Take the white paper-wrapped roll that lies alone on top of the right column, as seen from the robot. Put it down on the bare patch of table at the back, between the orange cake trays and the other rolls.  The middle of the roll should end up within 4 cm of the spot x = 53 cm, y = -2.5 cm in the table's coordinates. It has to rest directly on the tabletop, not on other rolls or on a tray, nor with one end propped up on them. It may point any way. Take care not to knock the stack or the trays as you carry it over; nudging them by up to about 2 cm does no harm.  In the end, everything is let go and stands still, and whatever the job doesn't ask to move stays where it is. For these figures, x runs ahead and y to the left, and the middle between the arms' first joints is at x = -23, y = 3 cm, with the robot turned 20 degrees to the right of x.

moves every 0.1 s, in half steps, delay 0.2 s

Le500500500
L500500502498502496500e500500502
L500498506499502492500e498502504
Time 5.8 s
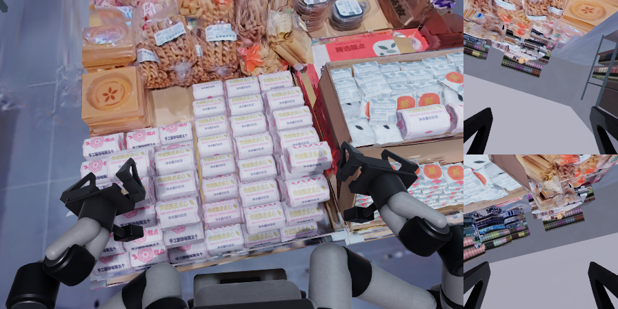C565 R560646324494539592404471506089e604694250 L435646315494538592407531481089e401692229

L501496510499504488500e497502508
L503492510499506484500e497502510
L503490514499508480500e497504512
L503488516500510474500e497504514
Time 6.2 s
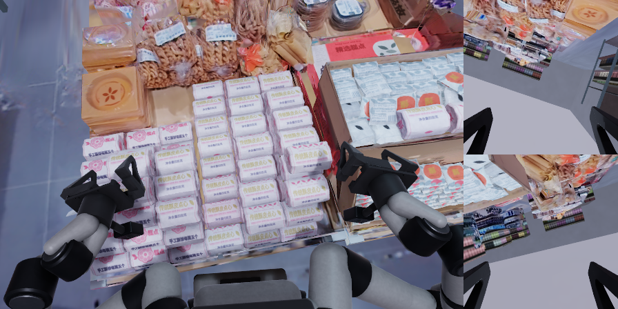C565 R560646324494539592404471506089e604694250 L436646317497540592408535482089e400692231

L503484516498512472500e495504516
L505482518498512470500e495502520
L507478522498512468500e494502524
L509478523498514464500e494502526
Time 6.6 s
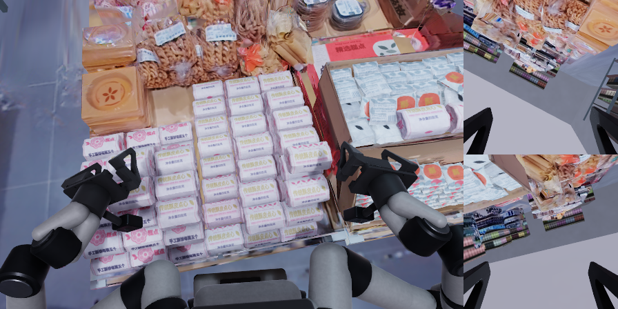C565 R560646324494539592404471506089e604694250 L437645322512542590415551488089e399692234

L508474525496516462500e494502526
L508472527497516460500e494500530
L510470529495516460500e494500532
L514468529495518458500e494498534
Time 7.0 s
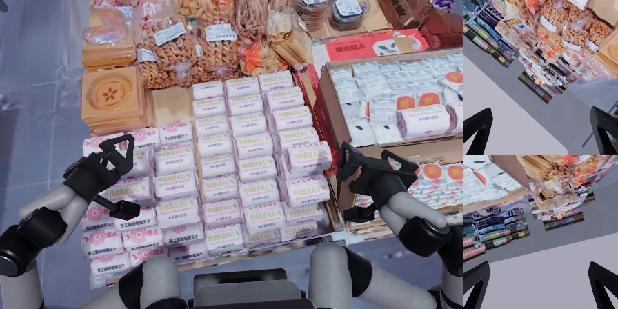C565 R560646324494539592404471506089e604694250 L439642328532540586429570494089e398692240

L514464531495518458500e496498536
L516464531493518455500e496496538
L518462533491520455500e498494538
L520464535489520455500e497492540
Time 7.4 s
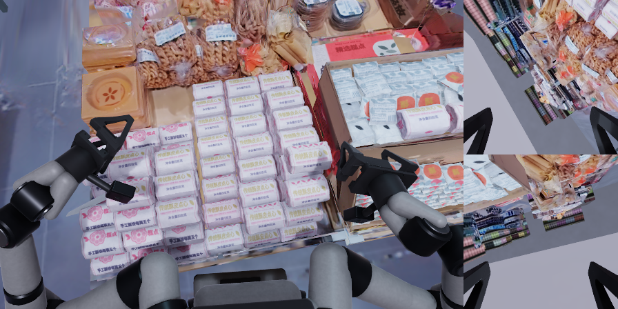C565 R560646324494539592404471506089e604694250 L442638335553533578452588496089e397692247

L524464538487518455500e499492540
L530466538487518457500e499490542
L532468538485520459500e501488542
L536472540481520459500e503486542
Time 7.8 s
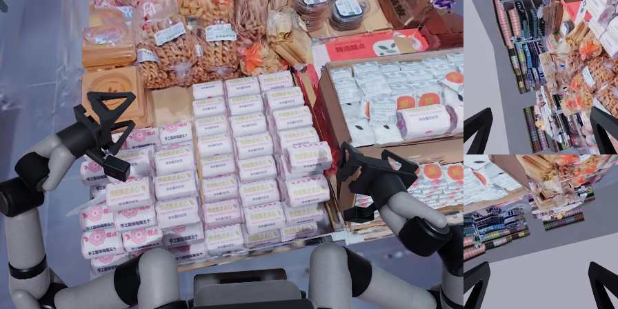C565 R560646324494539592404471506089e604694250 L448633343572521566479597491089e396690255

L542474541478518461500e505484542
L550478539476518462500e505482542
L554484537476516466500e507478541
L560490538474516470500e509476541
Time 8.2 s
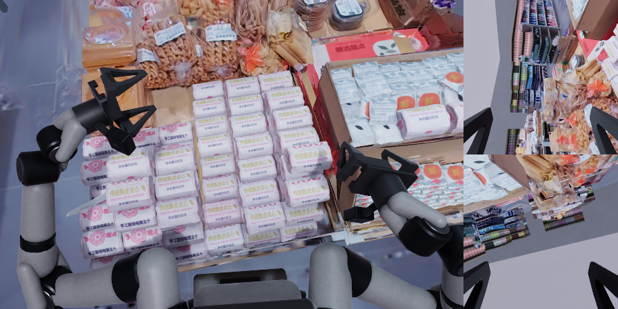C565 R560646324494539592404471506089e604694250 L456631351583512554501597478089e397687262

L566498536472516472500e511476541
L572504533469514476500e512474539
L576512527467514480500e512472535
L579518521467514484500e514470535
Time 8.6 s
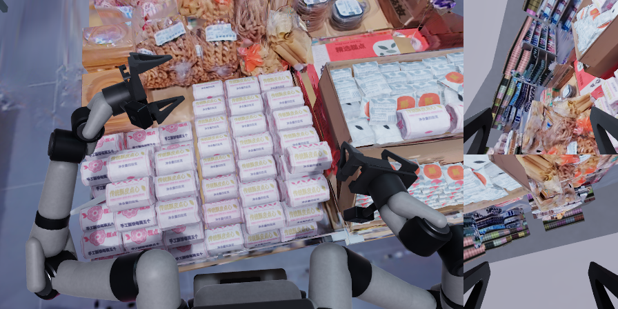C565 R560646324494539592404471506089e604694250 L470632359590504542516589457089e399682270

L581528519467512488500e516470531
L583536513466510492500e516470529
L584542505466508496500e516468527
L580548499468506500500e517468523
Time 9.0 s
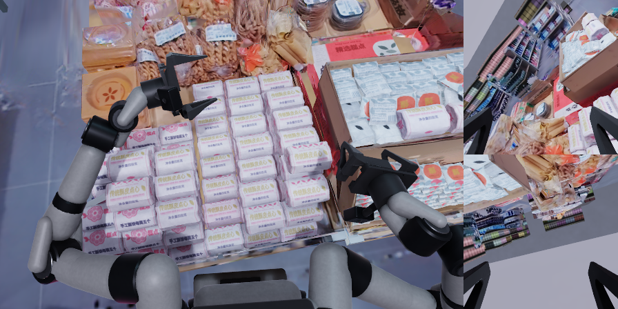C565 R560646324494539592404471506089e604694250 L486640363594505533519573435089e401677276

L576556495468506504500e517468521
L573564491470504506500e517470519
L567566486471504508500e517470517
L559570480471502510500e517470515
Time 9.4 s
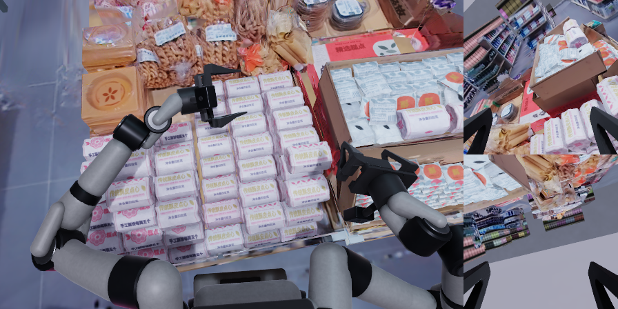C565 R560646324494539592404471506089e604694250 L505655362596515525513553416089e405670281

L549572479473500512500e515470511
L544572475475500512500e515472511
L536570476477500515500e515474509
L528568476479500515500e513476509
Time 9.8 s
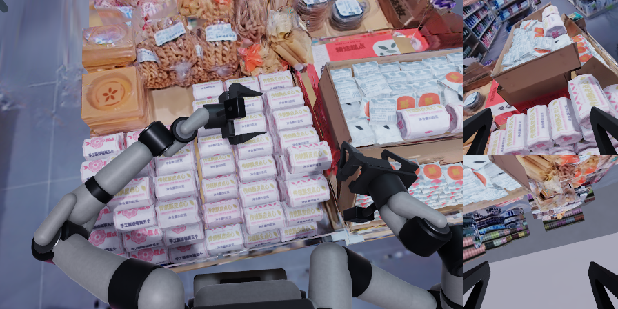C565 R560646324494539592404471506089e604694250 L515669358595526520509539408089e407665283

L522564475483500515500e514478507
L516562475485498515500e512480505
L511554479485498513500e510482505
L507548480487498511500e510486503
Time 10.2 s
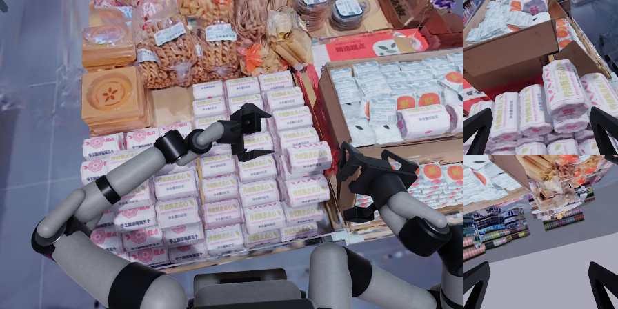C565 R560646324494539592404471506089e604694250 L520685351590540514504525403089e410660284

L503540484489498511500e508488503
L503532488491498509500e506490502
L503520492496498506500e506492502
L500512496e504496502
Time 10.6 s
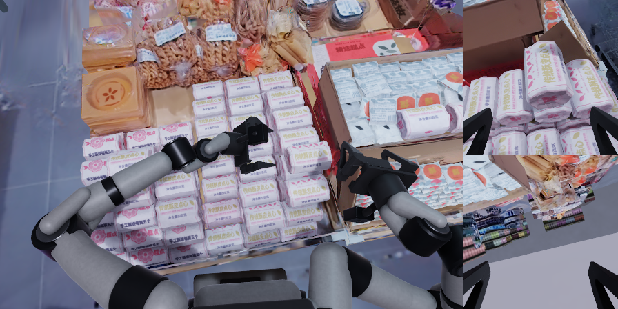C565 R560646324494539592404471506089e604694250 L521694347587548512503518402089e411658285

L500506500e502498500
hold
hold
hold
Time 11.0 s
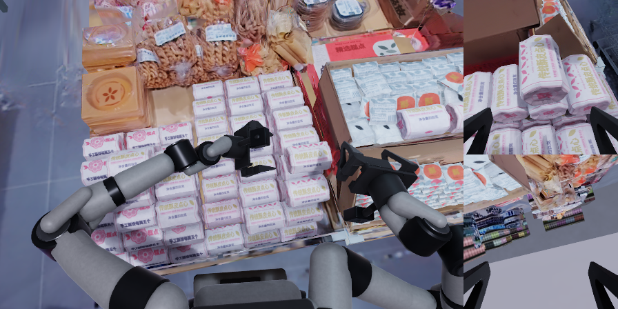C565 R560646324494539592404471506089e604694250 L521696346586549512503517402089e412657285

hold
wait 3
L514516501494496506500
L526530500491492509500
L540540497487490515500
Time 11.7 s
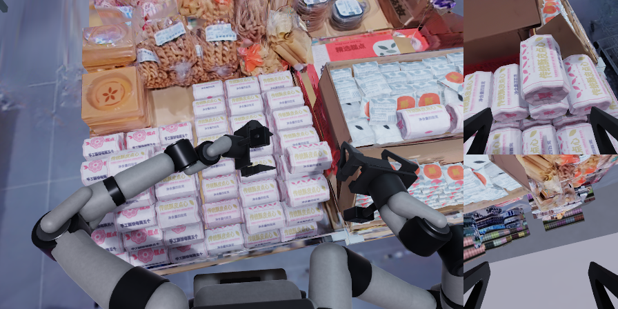C565 R560646324494539592404471506089e604694250 L521696347586550512505517401089e413657286

L546542499485488517500
L550538503485490515500
L552538501487492513500
L546534503492496507500
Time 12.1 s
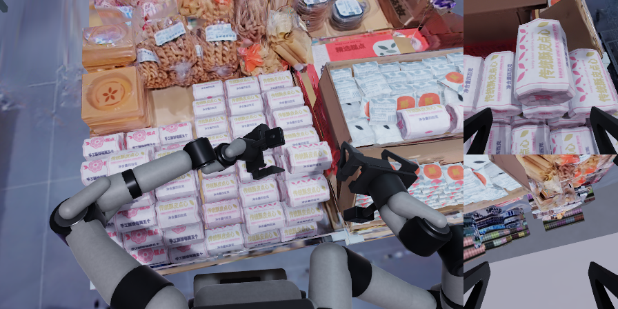C565 R560646324494539592404471506089e604694250 L530705348578561514513507401089e420659293

L544532503
L532524502
L522524499
L512514501
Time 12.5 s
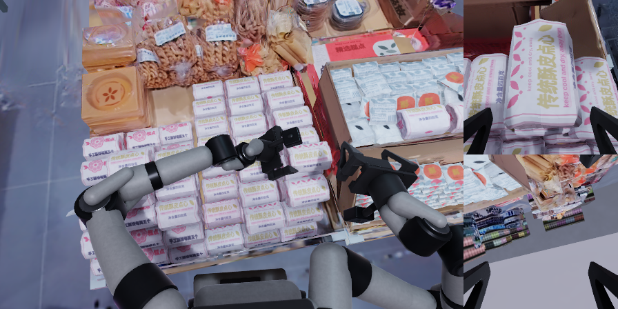C565 R560646324494539592404471506089e604694250 L537710349576563514514504401089e427662299

L506510502
L502508502502500502460
L500508500500500502460
L498506498500500500460
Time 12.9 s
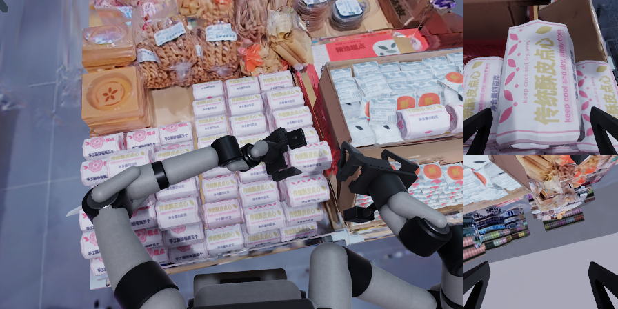C565 R560646324494539592404471506089e604694250 L540712349576563514514504401076e430664301

L498506498500500502460
L498506500500500502460
L498488500
L498472500
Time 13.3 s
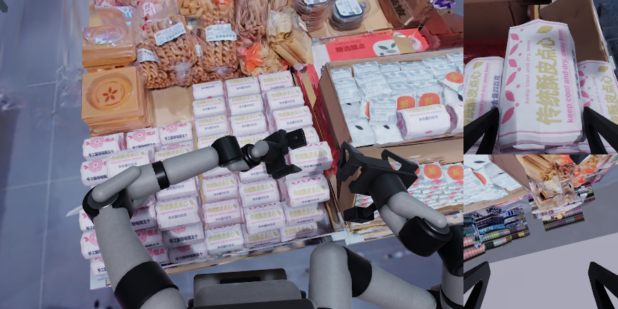C565 R560646324494539592404471506089e604694250 L540712349576563514514504401076e430663301

L490452497
L486432497
L492440501
L498468504
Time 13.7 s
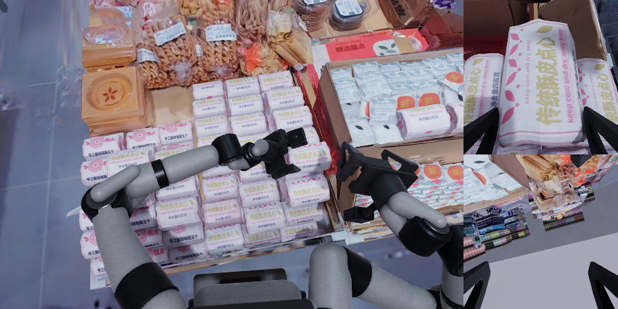C565 R560646324494539592404471506089e604694250 L539709349574566513515503401076e430662300

L502492496
L504492494
L504488496
L504488496
